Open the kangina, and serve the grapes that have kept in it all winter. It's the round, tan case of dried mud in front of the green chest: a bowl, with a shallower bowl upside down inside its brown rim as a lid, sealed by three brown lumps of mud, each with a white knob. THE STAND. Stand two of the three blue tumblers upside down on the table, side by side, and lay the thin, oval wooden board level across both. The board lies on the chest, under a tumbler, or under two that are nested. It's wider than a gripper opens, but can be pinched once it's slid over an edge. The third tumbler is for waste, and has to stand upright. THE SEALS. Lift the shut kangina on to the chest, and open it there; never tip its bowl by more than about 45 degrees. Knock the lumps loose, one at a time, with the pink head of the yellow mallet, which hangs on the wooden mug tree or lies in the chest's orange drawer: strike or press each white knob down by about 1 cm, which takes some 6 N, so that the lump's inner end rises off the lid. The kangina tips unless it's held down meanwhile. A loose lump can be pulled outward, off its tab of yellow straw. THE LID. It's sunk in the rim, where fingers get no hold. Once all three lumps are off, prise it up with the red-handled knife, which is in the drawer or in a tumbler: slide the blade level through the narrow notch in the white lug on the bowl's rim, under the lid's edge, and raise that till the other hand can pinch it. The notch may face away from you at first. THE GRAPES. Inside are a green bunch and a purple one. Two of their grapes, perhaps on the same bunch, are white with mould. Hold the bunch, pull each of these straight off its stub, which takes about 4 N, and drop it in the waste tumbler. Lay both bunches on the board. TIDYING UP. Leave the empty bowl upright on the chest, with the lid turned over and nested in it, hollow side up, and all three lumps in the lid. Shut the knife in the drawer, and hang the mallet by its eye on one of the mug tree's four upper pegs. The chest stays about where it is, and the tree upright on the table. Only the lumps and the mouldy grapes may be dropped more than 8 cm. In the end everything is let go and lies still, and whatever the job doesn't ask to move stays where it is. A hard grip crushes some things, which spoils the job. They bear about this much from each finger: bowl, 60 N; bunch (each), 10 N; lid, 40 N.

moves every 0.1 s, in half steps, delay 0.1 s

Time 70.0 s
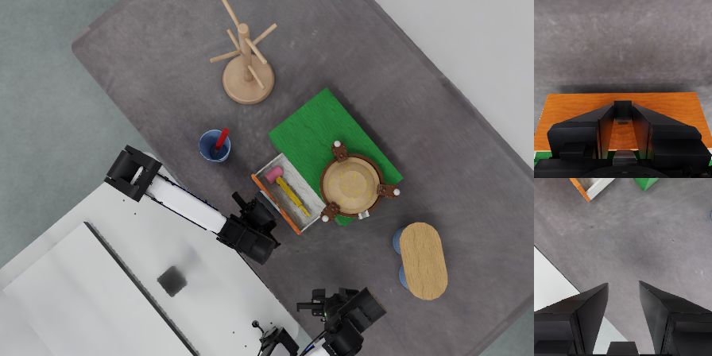C583 R537779220502597524600498500034 L502809267543582537436498577020

L494500495
L495500496
L497500497
L497500497
L497500497
L497500497
hold
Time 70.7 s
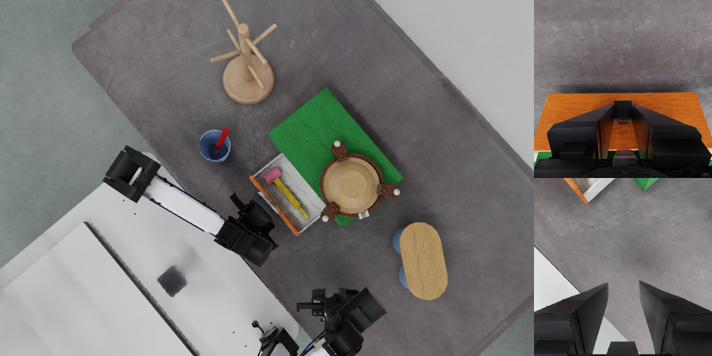C583 R537779220502597524600498500034 L501809267543582537437499577020

hold
hold
L498500499499500502515
L498500499499500502515
L501498498500500500510
L504498498
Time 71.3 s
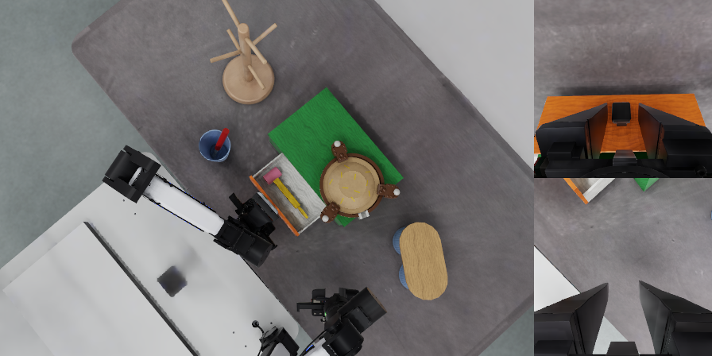C583 R537779220502597524600498500034 L500810266542583537437498578033

L503498500
L504498501
L504498501
L497472495
L489448491
L488432495
L490432502503502503500
L495442512503508505500
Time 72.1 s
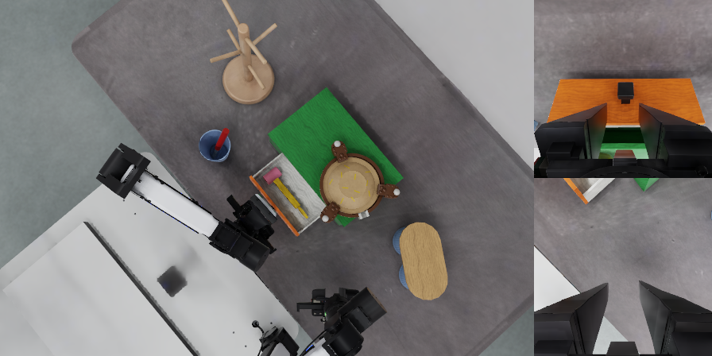C583 R537779220502597524600498500034 L499800264544583536437499578034

L498452514503516508500
L503448521504526514500
L505436525506534518500
L506436526506540521500
L506446526506542521500
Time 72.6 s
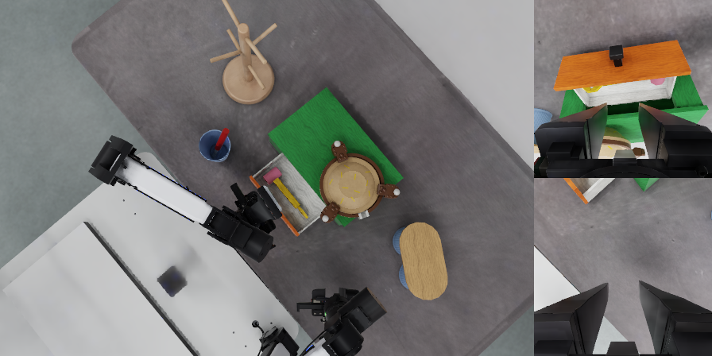C583 R537779220502597524600498500034 L501783269543585530453493588034

L506466526504542522500
L505478525506544521500
L506490524506544521500
L509496523506544521500
L510498522503544521500
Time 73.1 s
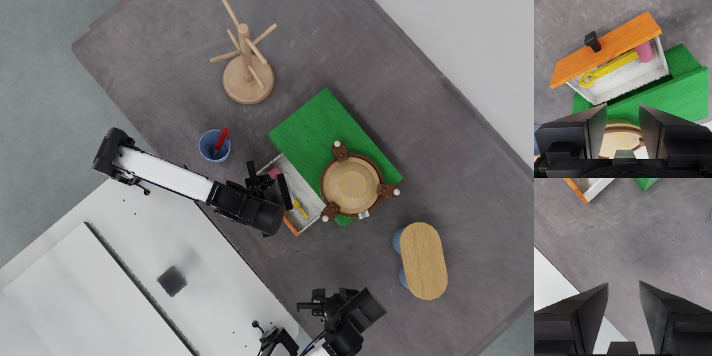C583 R537779220502597524600498500034 L503777276538590521481485597034

L510502522503544521500
L510500522503544521500
L510502522504544520500
L507502522503544521500
L507500522503544521500
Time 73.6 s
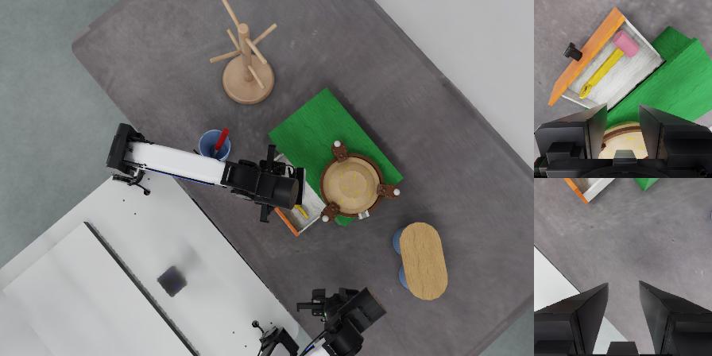C583 R537779220502597524600498500035 L507776283529595513514482597034

L507506519501544520500
L507512519501544520500
L509522521500544521500
L507530522500544521500
L507542522501544520500
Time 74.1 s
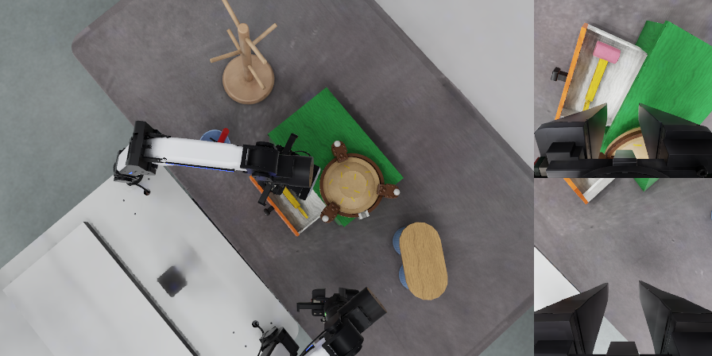C583 R537779220502597524600498500035 L509777290518598509546483587034

L508544518500540518500
L506532508500528513500
L503528503497522510500
L503526503498518509500
L503528503498516509500
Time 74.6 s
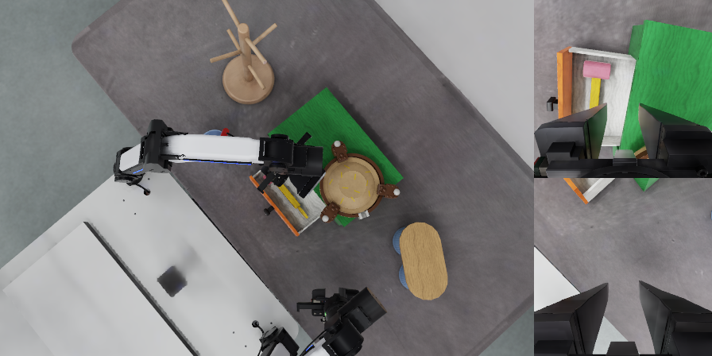C583 R537779220502597524600498500035 L511785294510599508567488573034

L504524501496514507500
L503518500496510505500
L503518497496508505500
L503520497496508505500
L501524498495510506500
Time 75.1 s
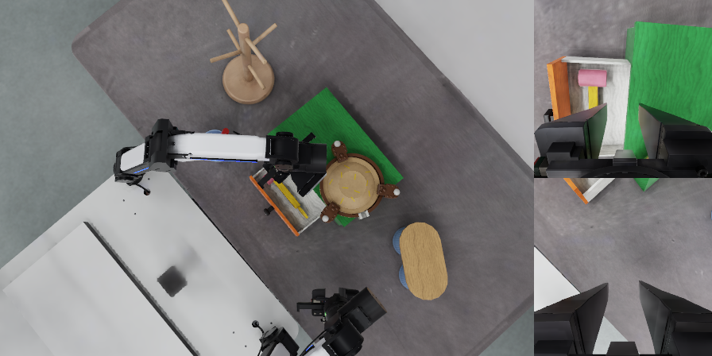C583 R537779220502597524600498500035 L512788296507599508573489568034

L501522498495510506500
L501518496496506505500
L500512494495504503500
L498508493
L498508493
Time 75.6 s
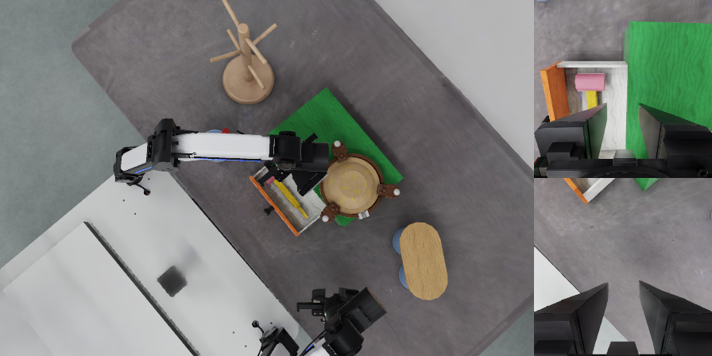C583 R537779220502597524600498500035 L512790297505600508576491564034

L498508493
L498508493
L498508493
L498506496
hold
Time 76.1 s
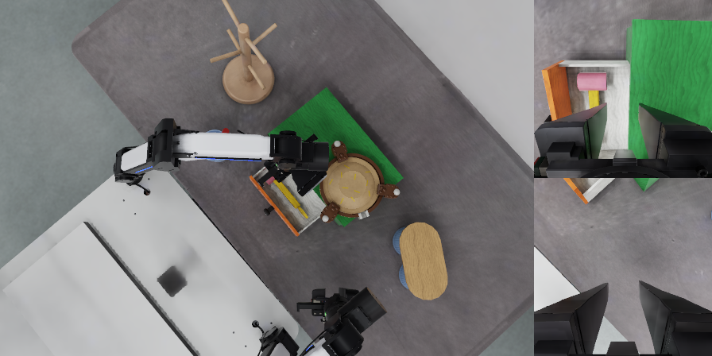C583 R537779220502597524600498500035 L512791296504600506576493564034

hold
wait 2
L497484485
L498468469
L496472462
L493488465502498501500
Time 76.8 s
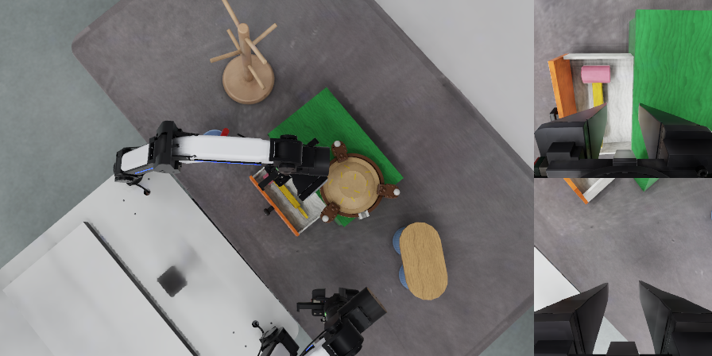C583 R537779220502597524600498500035 L512787291505600505577492563034

L493514468
L497530466
L499550470
L502556476501496496500
L506542484502496494500
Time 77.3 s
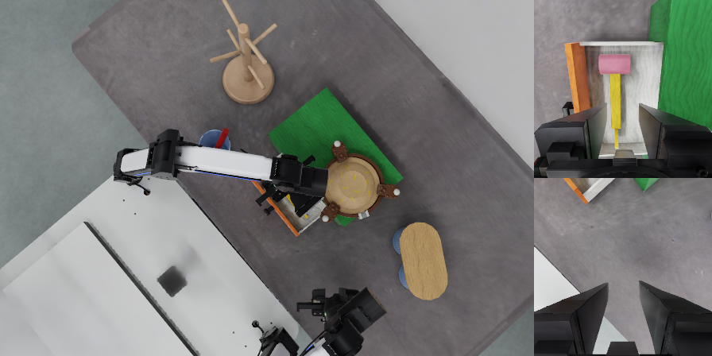C583 R537779220502597524600498500035 L510798283501600506577495564034

L508532488502496494500
L507530492
L505528494
L504524495
L503516497
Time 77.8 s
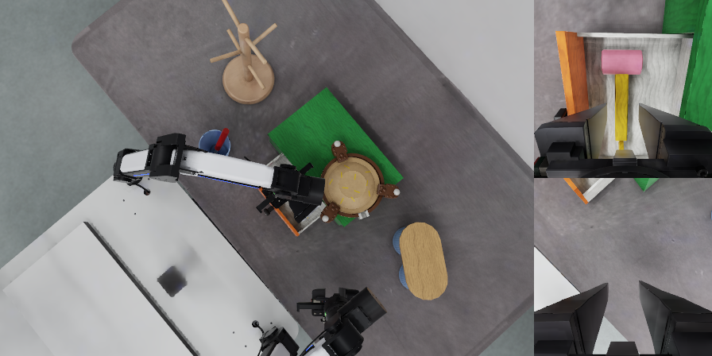C583 R537779220502597524600498500035 L510805281503600506576494564034

L503514500
L503512503
L502514501
L503514503
L503516503
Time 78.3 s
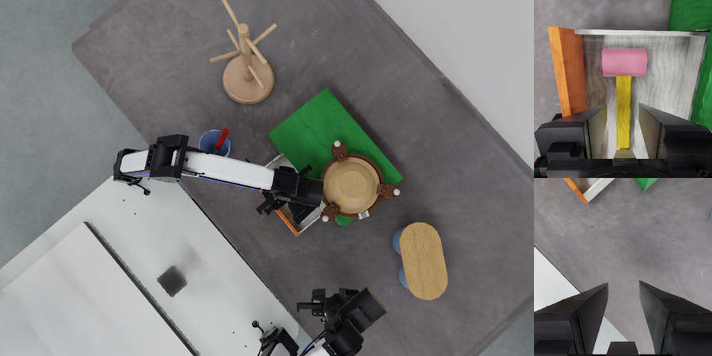C583 R537779220502597524600498500035 L510810281504600506576493564034

L503514503
L502508504
L502502504
hold
hold
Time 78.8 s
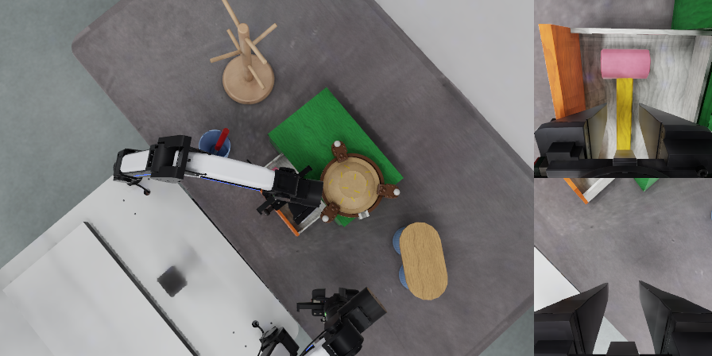C583 R537779220502597524600498500035 L510812281504600506576493564034

hold
hold
hold
hold
hold
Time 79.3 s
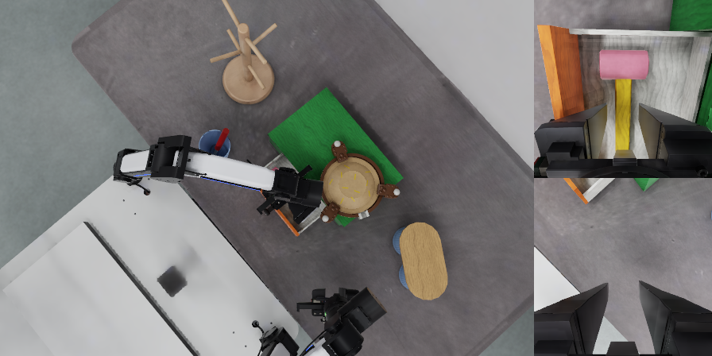C583 R537779220502597524600498500035 L511812281504600507576493565034

L500500500500500500466
L500500500500500500466
L500500500500500500481
L500500500500500500484
L500500500500500500484
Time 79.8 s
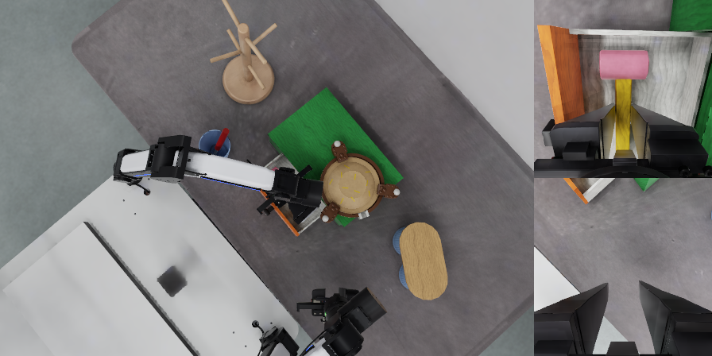C583 R537779220502597524600498500035 L511812281504600507576493565017

L500500500500500500484
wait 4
L500470500
L500440500
L498414499
L496404499
L491418498
L490438499
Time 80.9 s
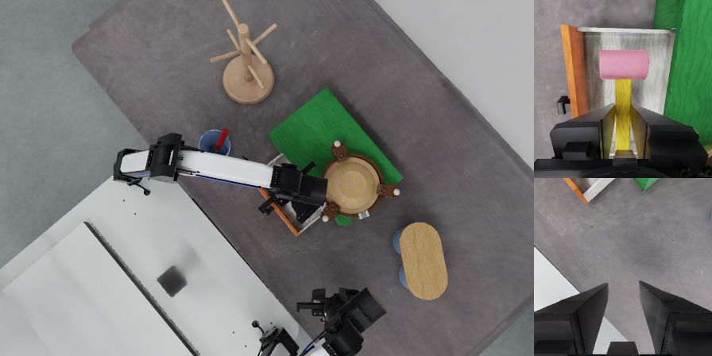C583 R537779220502597524600498500035 L512794281506600507576491565017

L490468499
L493490499
L497500497
hold
hold
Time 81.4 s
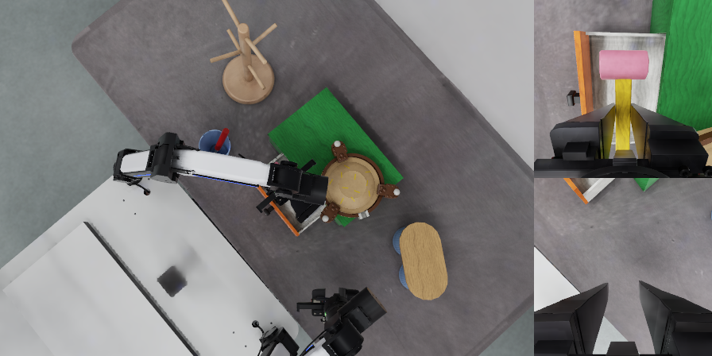C583 R537779220502597524600498500035 L511791281504600507576492565017

hold
hold
hold
hold
R500490506503490500500
R502480513507482495500
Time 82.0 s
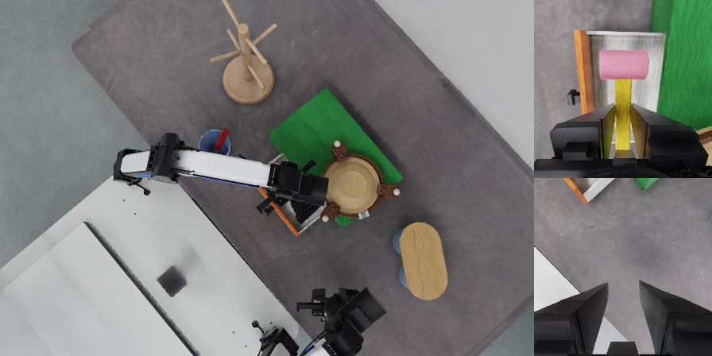C583 R537778220502597525600498500035 L511790281504600507576492565017

R503470521511470494500
R502466525515464492500
R502462528516460490500
R502462528515458489500
R504462530515458489500
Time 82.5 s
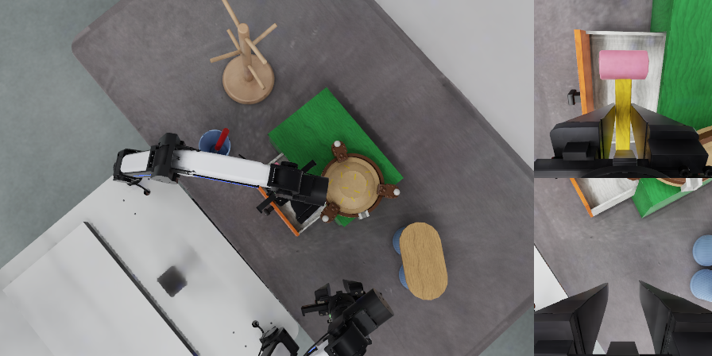C583 R539769226502593535596488525035 L511790281504600507576492565017

R505462528516458487500
R505466528516458485500
R503470527514458483500
R504476530516460482500
R505482531517460480500
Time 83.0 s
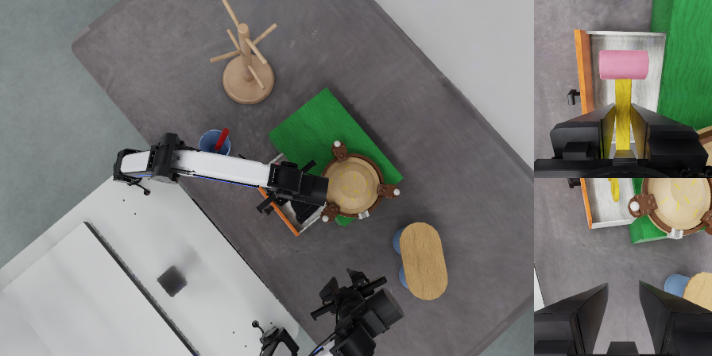C583 R540762231501589545583474549035 L511790281504600507576492565017

R508488531518462479500
R509492532518462476500
R509496532518462476500
R508498531518462476500
R507498532518462476500
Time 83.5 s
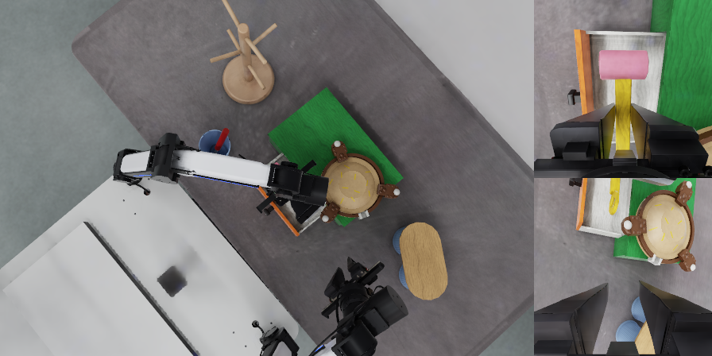C583 R542760237501582557558454567035 L511790281504600507576492565017

R509496532519462474500
R509496532519462474500
R509496532519462474500
R508496533518462473500
R508496533518462473500
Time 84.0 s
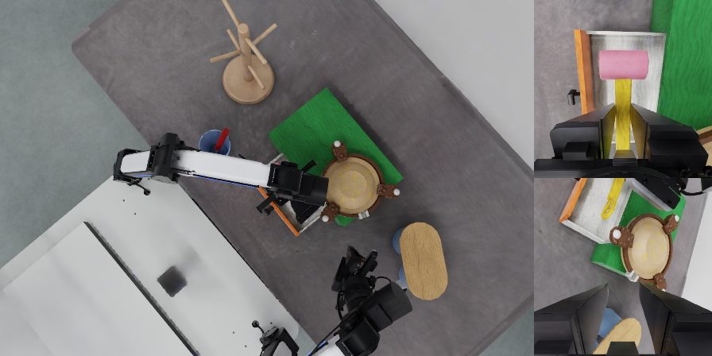C583 R543760243498576565532438572035 L511790281504600507576492565017

R508496531518462473500
R508496531521462473500
R507494532522464471500
R508494533520464470500
R508492533522466469500
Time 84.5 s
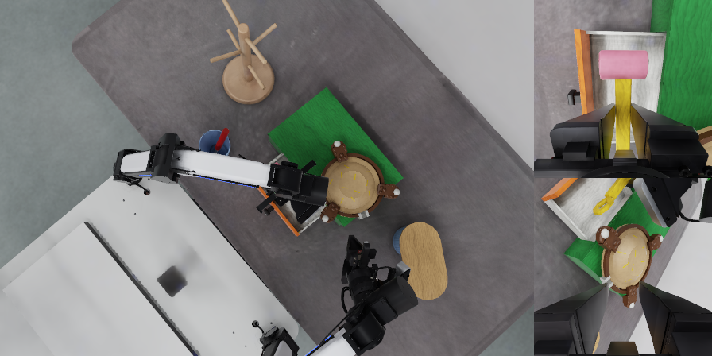C583 R545760249494568573499427568035 L511790281504600507576492565017

R508494531522466469500
R507492532523468467500
R507494532523468467500
R507492532522468466500
R505492531522468466500
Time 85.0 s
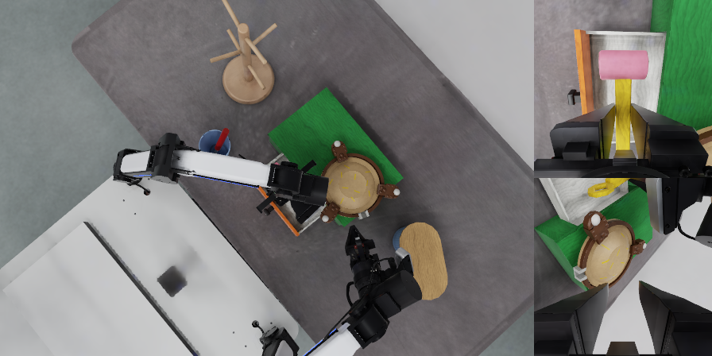C583 R547760255491559580467422554035 L511790281504600507576492565017

R505492531523468467500
R505492531523468467500
R505492531524468466500 L490474502492498493490
R505492531524468466500 L482448503485498487490
R504494530522470469500 L480426504477496480490
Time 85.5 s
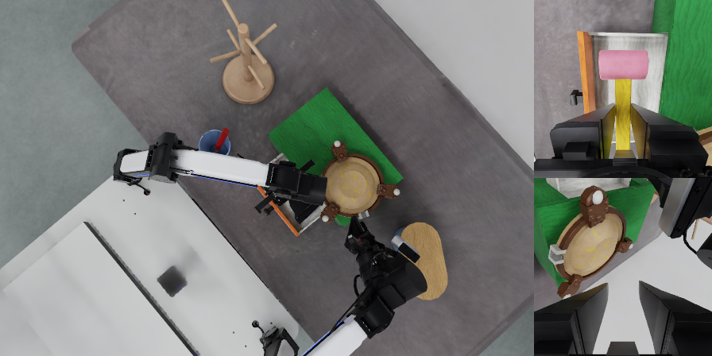C583 R549760261485550585437429531035 L509787281507600503575493565017

R502492528520472470500 L488422505473494476490
R500492521518478476500 L492442503477496483490
R502494523519476474500 L502444501474498481490
R502500525523472470500 L508438499471498478490
R502510528524470466500 L524434497465496473490
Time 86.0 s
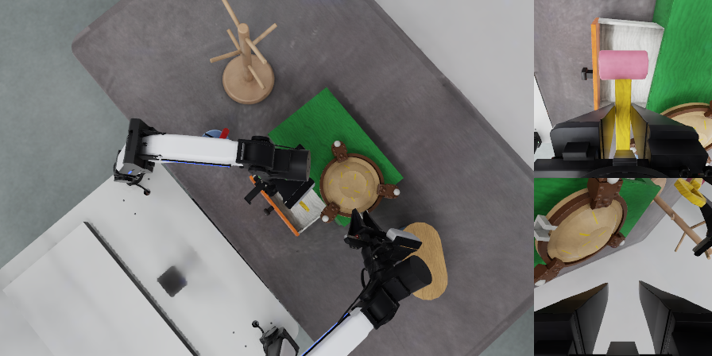C583 R551761266479544588420440511035 L507771282522596484571495570017

R502514528526472464500 L535440499467494471490
R504520530526472464500 L554450496465494470490
R504524530527472465500 L565454495465496467490
R502526528529474464500 L572456493465496467490
R501526527529474464500 L575460493464494469490
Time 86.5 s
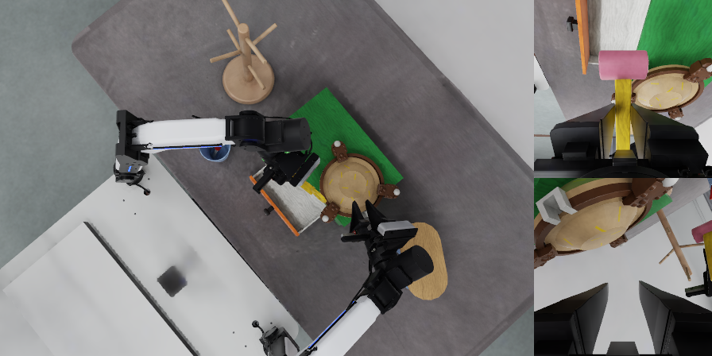C583 R552767271473536589409460489035 L517762283541584465566499575017

R502522528529476464500 L576464494462494470490
R502524525527476465500 L576460494464494469490
R499520523525478468500 L577462493464494469490
R499516520522480474500 L580464495464494469490
R497514516517484480500 L583472495467496471490
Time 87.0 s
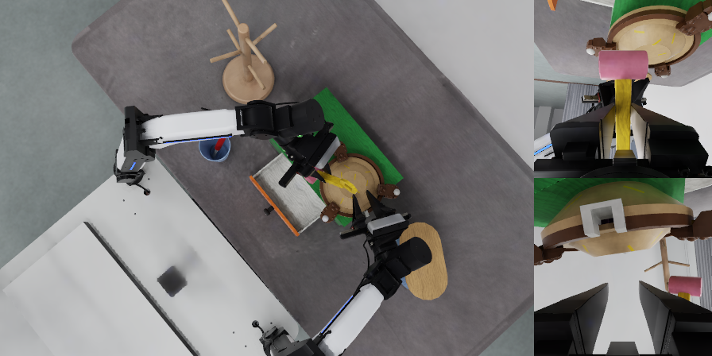C583 R554774277468529590405487470035 L535755282561560448561506579017

R495514509515488486500 L583478495468496473490
R493510505511490491500 L565482498477496478490
R495514503507492495500 L564484497479496479490
R495520503504494498500 L571490498479496479490
R493524502504496498500 L581496498479496479490
